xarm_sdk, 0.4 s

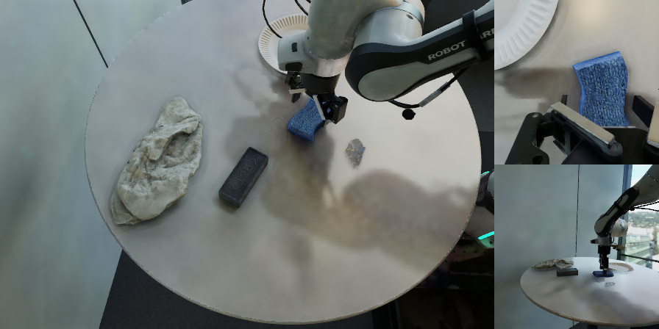R 450 -137 22, -1 0 -100, -74 67 0, 88. Camera 557 347 697, 4 -45 -89, -100 -8 0
arm.set_servo_cartesian([450.3, -136.8, 22.1, 179.9, -0.4, -132.1])
arm.set_gripper_position(850)

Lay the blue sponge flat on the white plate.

arm.set_servo_cartesian([446.1, -135.3, 8.2, 179.9, -0.2, -132.0])
